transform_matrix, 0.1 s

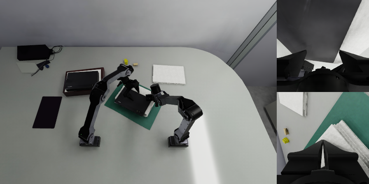R 349 -139 69, 63 13 -76, -75 -14 -65, 0. L 323 -7 81, -38 -47 -80, 87 -48 -13, 85. Camera -198 -16 1028, 50 -1 -86, 0 -100 1
right matrix: 0.192 -0.749 0.634 0.349 -0.981 -0.144 0.127 -0.139 -0.004 -0.647 -0.763 0.069; gripper: 0.000
left matrix: 0.318 0.869 -0.378 0.323 0.746 -0.476 -0.466 -0.007 -0.585 -0.134 -0.800 0.081; gripper: 0.085

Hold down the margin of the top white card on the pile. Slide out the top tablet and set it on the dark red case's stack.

right matrix: 0.192 -0.759 0.622 0.346 -0.981 -0.150 0.119 -0.141 0.003 -0.634 -0.774 0.066
left matrix: 0.309 0.867 -0.391 0.320 0.748 -0.475 -0.463 -0.002 -0.587 -0.149 -0.796 0.081; gripper: 0.086
